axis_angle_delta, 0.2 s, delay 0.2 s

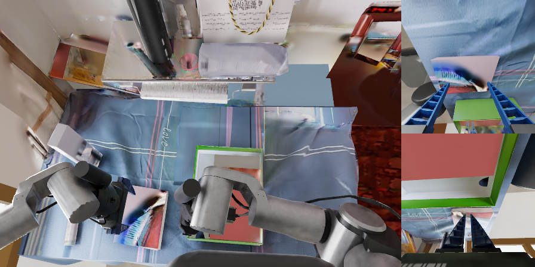R 258 115 99, 3 33 -94, -100 5 -1, 10. L 265 273 77, 1 -12 -99, 100 -6 1, 88. Camera 144 -11 935, 39 10 -92, 5 -100 -8

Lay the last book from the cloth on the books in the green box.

right position: -0.9 2.2 -3.6; rotation: 0.28 0.96 0.06 0.7; gripper: 1.1
left position: -0.9 5.5 -1.1; rotation: 0.73 0.44 0.53 1.5; gripper: 8.6
